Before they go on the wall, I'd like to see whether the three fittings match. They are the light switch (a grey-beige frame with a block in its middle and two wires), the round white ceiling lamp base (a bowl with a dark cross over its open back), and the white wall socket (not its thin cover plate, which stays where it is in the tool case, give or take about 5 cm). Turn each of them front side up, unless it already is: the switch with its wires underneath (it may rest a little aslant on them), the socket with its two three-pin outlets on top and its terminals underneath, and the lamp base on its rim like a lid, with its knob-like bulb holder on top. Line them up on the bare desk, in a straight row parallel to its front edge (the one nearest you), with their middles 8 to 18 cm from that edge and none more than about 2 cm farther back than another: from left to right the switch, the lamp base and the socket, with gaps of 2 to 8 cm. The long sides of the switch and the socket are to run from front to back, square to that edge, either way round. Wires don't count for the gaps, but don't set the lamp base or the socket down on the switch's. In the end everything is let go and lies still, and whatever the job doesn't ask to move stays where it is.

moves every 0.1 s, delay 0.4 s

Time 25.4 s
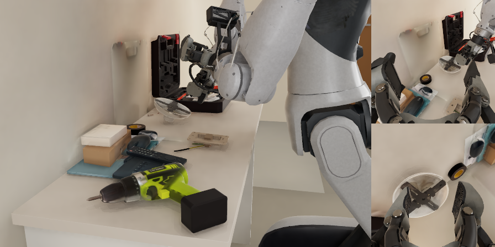C516 R506573574450581469458446427061e554467650 L508520500465479591591518539091e559464416

R502498534494507507495
R500506530495507506493
R496510524495506506494e518516511
R497515525496506505500e515518509
R498511517496504503500
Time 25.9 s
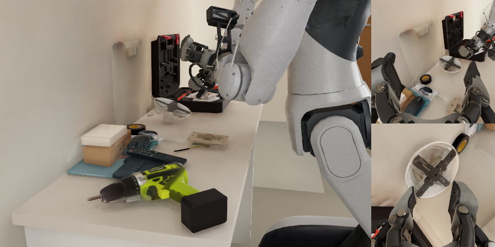C516 R506571590434568467459431440049e568471662 L508520500465479591591518539091e559464416

R498512508
R497512502
R497511499
R497509499
R497507499
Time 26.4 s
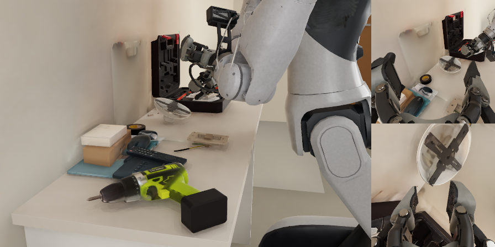C516 R505575600426559467461423449043e575477667 L508520500465479591591518539091e559464416

R497506499
R497506499
R497506499
R497505499
R498503500
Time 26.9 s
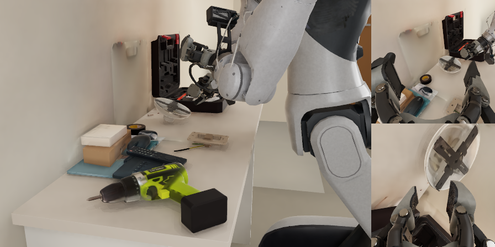C516 R504579600426559467461423449043e573479666 L508520500465479591591518539091e559464416

hold
hold
hold
hold
hold
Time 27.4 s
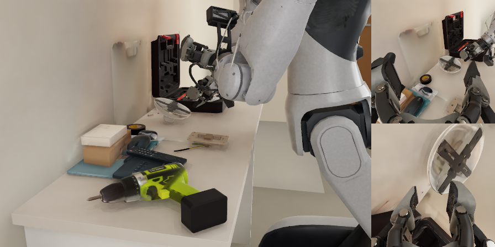C516 R503581599426559467461423449043e571481664 L508520500465479591591518539091e559464416

R494506497
R490510495501501500500
R489511494501502500500
R494507495
R496506497
R495506498
R495506497
R496505497500501500500
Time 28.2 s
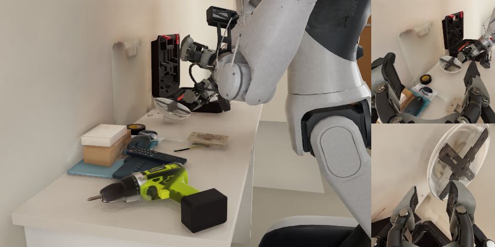C516 R499585598426559469460424449043e567484662 L508520500465479591591518539092e559464416

R496504497
R496504497
R495504498
R497503498
R499501499499500500460
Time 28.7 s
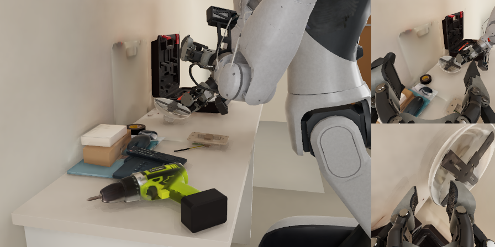C516 R497587597425559470460424449043e565486660 L508520500465479591591518539092e559464416

R500501499499500500460
R500501500500500500470
R500500500500500500491
R500499500500500500492
R500500500500500500492
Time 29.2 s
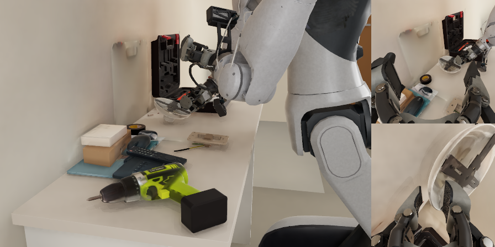C516 R496588596425559470460423450020e564487659 L508520500465479591591518539092e559464416

R500500500500500500492
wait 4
R500485500 L500502504500501499500
R500470500 L501503508501502497500
R500460499497500501492 L501503512501503496500
R502460498495500500492 L501503514501504496500
R504464499494501499492 L501502514501504496500
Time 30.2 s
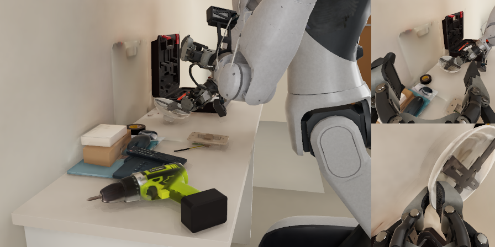C516 R496588596425559470459424450009e564486659 L508520500465479591591518538092e559464416

R507472496489501499492e527495516 L501504517501505495500
R511481493483501499492e529504515 L501505521502506494500
R514486494480501498492 L501505522502506493495
R515489494481501497492 L501506522502507493495
R515489494481501498492 L501506522502507493495
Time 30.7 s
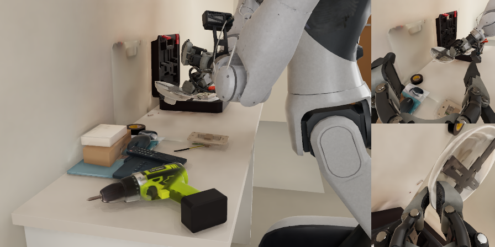C516 R498571594426558465458421456009e572478665 L509523506469481593594510533092e559468416

R515490492481501498492 L500505522502506494500
R515490493481501497492 L501505522502506494500
R515489492481501497492 L501505522502506493500
R515489492481501497492 L500506522501506493500
R515489492481501497492 L500505522501506493500
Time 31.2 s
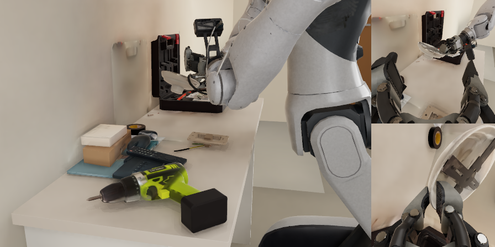C516 R504564590428546448456412484009e583480670 L511527517479482596598496521087e559479416

R515489492481501498492e515511502 L500505522502506493494
R515490493482501498492e514512502 L500505522502506493494
R515491494482501497492 L500506522502506493494
R515491493481501497492 L501506522502507493500
R515491493481500498492 L501507522502507493500
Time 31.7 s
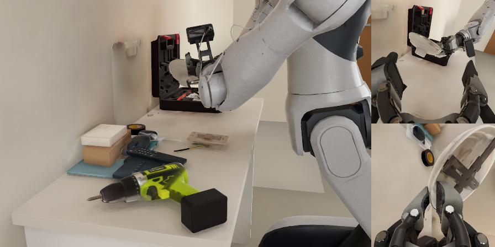C516 R512557585429529435451414515009e590483672 L512530528488483598598482509085e559490419

R515491492482500497492 L501506522502506493500
R515491492482500497492 L501506522501506493500
R515490490481500498492 L502507523501506492500
R515491491481500497492 L501506523502506492495
R515492491483500497492e506517497 L502506521502506493495
